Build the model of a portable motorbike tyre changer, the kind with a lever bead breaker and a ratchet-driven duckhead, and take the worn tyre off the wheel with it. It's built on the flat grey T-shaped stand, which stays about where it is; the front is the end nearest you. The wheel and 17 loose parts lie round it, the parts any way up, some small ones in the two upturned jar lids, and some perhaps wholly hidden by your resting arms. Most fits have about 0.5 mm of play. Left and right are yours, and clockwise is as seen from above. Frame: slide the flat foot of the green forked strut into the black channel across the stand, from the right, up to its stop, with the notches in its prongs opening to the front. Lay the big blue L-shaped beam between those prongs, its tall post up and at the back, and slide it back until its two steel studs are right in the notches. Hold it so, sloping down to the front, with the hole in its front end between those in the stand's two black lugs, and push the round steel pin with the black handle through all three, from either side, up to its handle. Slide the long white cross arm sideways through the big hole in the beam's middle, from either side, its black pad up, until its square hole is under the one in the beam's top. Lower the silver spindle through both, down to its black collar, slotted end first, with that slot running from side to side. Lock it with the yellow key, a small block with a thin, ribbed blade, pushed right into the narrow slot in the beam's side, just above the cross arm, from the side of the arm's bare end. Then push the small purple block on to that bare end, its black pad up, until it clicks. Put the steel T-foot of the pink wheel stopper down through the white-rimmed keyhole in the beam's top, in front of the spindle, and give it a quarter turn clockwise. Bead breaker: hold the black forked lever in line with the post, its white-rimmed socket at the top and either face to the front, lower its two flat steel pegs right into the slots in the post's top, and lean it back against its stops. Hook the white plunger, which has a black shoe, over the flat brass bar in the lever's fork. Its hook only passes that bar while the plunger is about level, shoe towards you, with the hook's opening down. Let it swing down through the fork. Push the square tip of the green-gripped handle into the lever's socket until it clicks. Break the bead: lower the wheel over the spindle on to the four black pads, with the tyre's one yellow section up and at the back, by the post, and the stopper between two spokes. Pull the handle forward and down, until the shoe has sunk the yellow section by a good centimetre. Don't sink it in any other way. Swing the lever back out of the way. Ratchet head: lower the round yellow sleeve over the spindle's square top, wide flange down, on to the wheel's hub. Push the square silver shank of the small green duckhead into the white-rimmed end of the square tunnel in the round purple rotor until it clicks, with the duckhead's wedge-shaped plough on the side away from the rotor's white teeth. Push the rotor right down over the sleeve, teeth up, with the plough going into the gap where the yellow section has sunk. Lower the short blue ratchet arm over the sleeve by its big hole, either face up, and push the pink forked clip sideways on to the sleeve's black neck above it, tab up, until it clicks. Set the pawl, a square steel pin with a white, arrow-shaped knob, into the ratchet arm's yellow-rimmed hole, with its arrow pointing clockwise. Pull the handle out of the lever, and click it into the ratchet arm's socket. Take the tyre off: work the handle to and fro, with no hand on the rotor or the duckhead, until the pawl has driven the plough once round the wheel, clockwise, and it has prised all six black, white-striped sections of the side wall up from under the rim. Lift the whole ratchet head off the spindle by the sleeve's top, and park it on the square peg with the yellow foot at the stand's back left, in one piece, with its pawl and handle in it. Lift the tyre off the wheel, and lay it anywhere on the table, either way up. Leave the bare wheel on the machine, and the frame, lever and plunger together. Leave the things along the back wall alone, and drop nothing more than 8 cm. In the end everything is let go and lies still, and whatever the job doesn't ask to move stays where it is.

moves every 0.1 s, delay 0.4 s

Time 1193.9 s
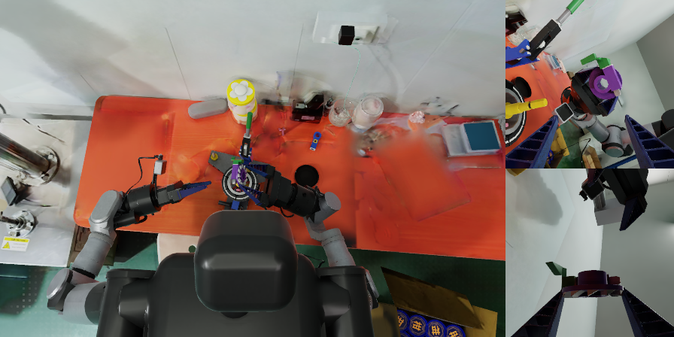C572 R492737323412462527480478404066e569749243 L466748319595487528500409458078e387732241

L477506496506492514500
L476506496506492514500
L476506496506492515500
L476506496507492515500
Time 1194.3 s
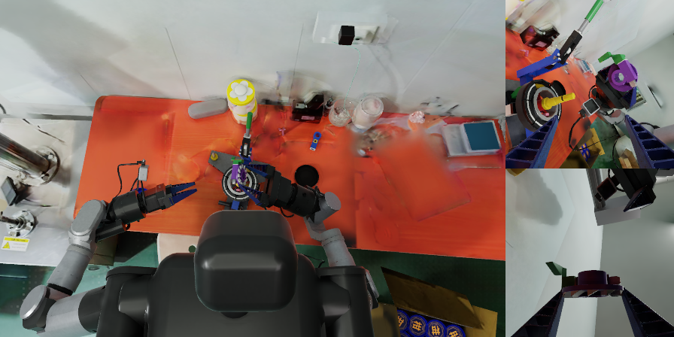C572 R492737323412462527480478404066e569749243 L456751318591505540526417451078e380722231

L476505496507492515500
L475506497506491515500
L476506497506491515500
L487503497504495508500
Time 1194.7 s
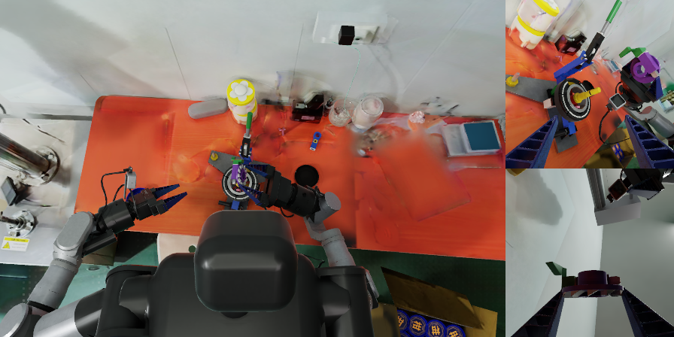C572 R492737323412462527480478404066e569749243 L446754317583520552549429449078e377713221

L489502497503496507500
L485502499504495509500e501487489
L486503498504495509500
L493501498502497505500
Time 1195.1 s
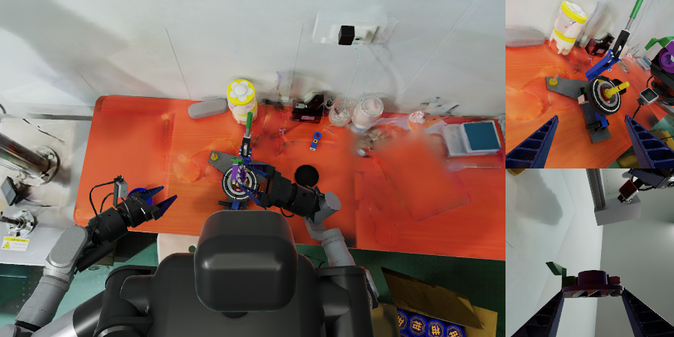C572 R492737323412462527480478404066e569749243 L436757316570532564568446451078e377705212

L494501499502498504500
L492501500503497504500
L493501499502497504500
L494501499502498504500
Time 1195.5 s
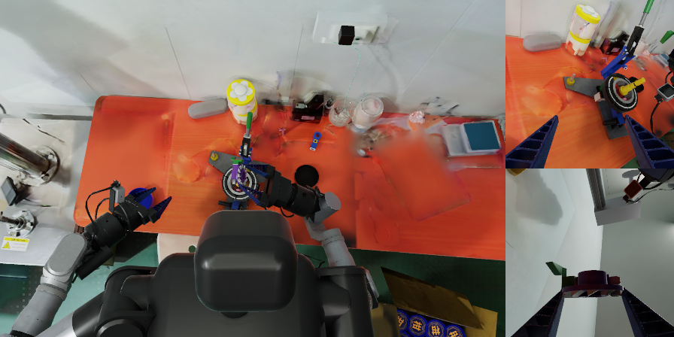C572 R492737323412462527480478404066e569749243 L430758315562536569577457453078e378702208

L495500500502498503500
L495500500502498503500
L495500499502498503500
L495500500501498503500
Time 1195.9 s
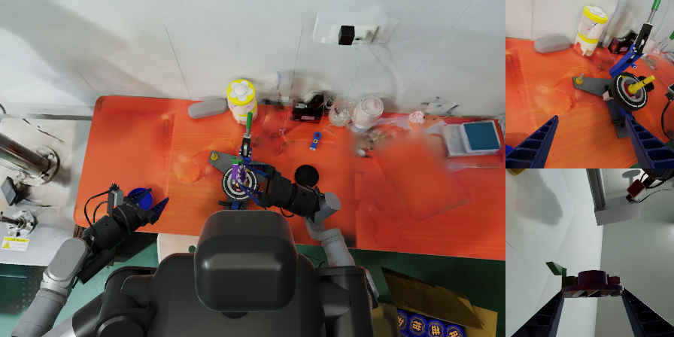C572 R492737323412462527480478404066e569749243 L427759314557538573581463455078e379701205

L498500500e499496500
hold
hold
hold
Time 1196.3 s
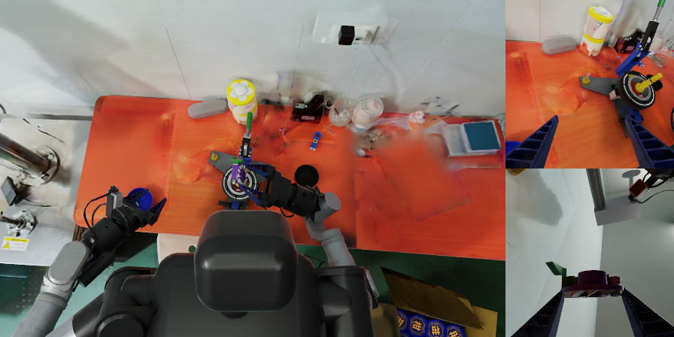C572 R492737323412462527480478404066e569749243 L425759314554539575584467457078e380700204

R499504500499502492490
R498508501499504485490
R497510498500504483490
R496510498499503483490
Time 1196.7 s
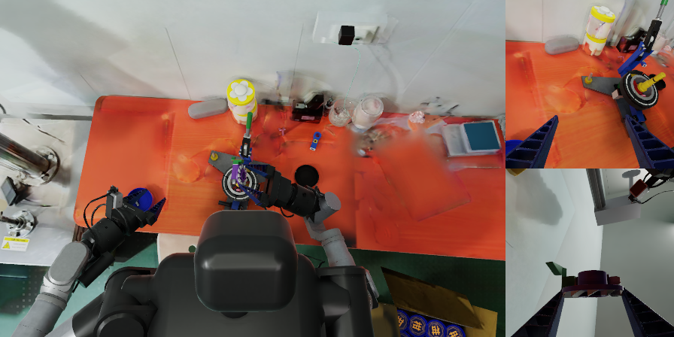C572 R492737323412462527480478404066e569748243 L425759314553539575585469457078e379699204

R496510498499503483490
R496509498499503482490
R496509497499503482490
R496508497500503483490
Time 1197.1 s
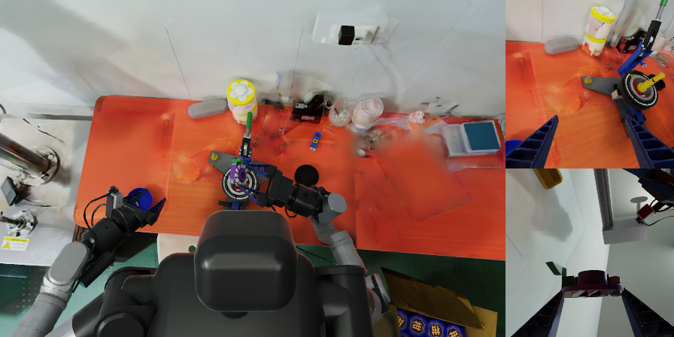C572 R491740324407481533471482406066e576746240 L425759314553539575585468457078e379699204

R495508497500503483490
R495508498500503483490
R495507497500502483490
R495508497500502482490
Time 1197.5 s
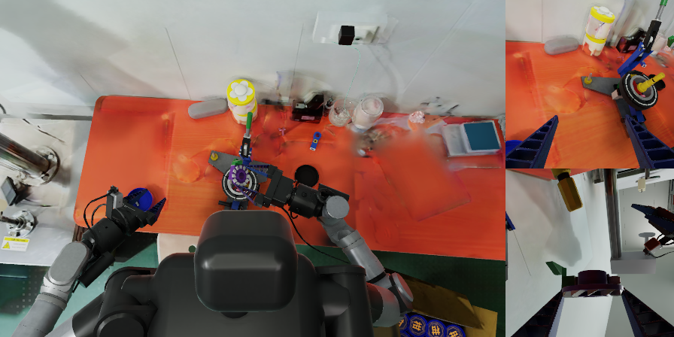C572 R490745325408506538461490408066e589738241 L425759314553539575585468457078e379699204

R495508496500502481490e489515497
R499510502499505479490e476532488
R504506509500507484490e480526491
R505503510501507487490e482519499
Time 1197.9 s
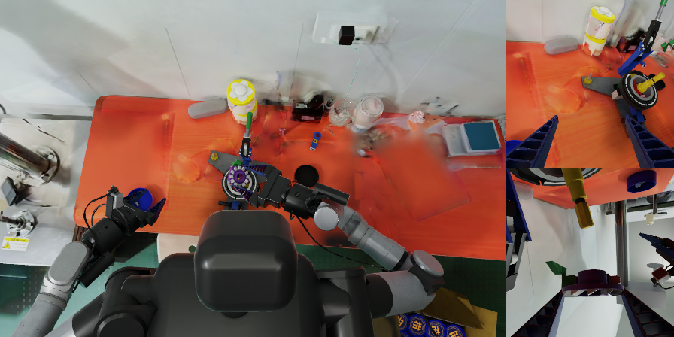C572 R489749325414527542456498410066e601725251 L425759314553539575585468457078e379699204

R500505503500504487490
R497502500500503490490
R497501500500502491490
R497504498499501491490
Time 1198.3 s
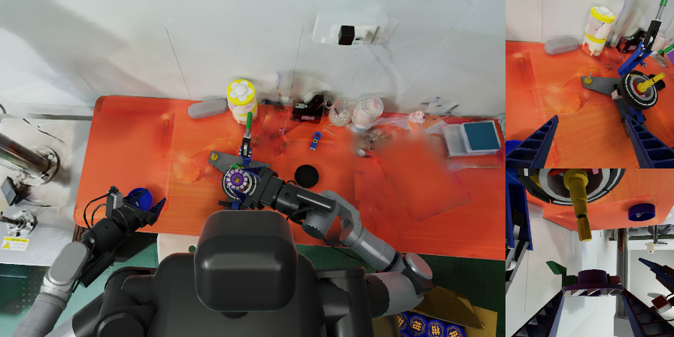C572 R488753325423546545454508412065e596731251 L425759314553539575585468457078e379699204

R496503499500501491490
R497503499500501493490
R497502499500500497490
R499503500500500498490
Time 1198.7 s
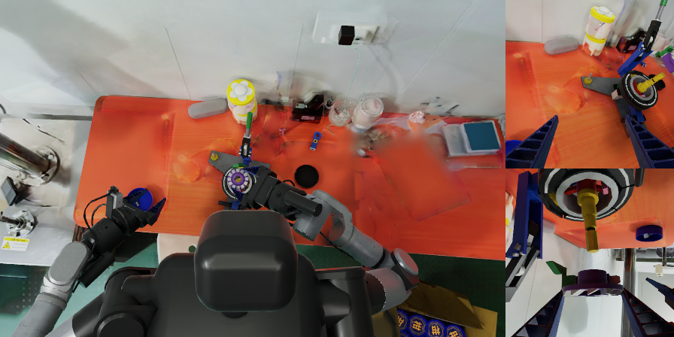C572 R488755325434558548451515414065e590735255 L425759314553539575585468457078e379699204

R499505500
R499505500
R499505500500500499490
R500506500
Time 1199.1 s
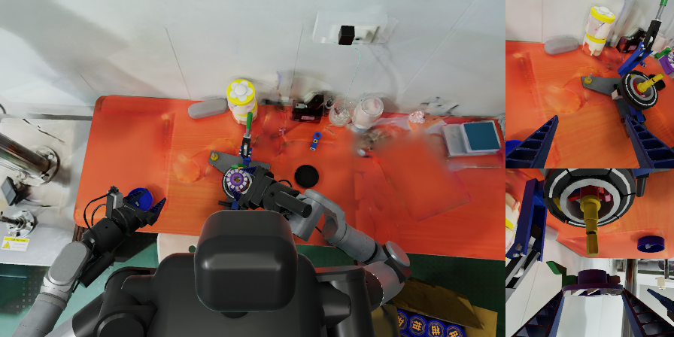C572 R488756325440564548452519415065e587737259 L425759314553539575585468457078e379699204

R500506500500500499490
R500506500
R499505499500500499490
R500504499
